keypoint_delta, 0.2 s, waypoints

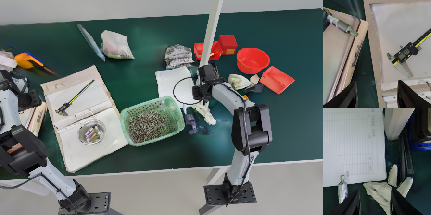R 179 768 607, -7 86 51, 100 3 9, 34. L -593 679 499, -20 87 45, 92 1 39, 45. Camera 882, -2 82 57, 100 2 0

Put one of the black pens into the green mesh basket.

R530514505490497499499500501 L500500500504500502496500498
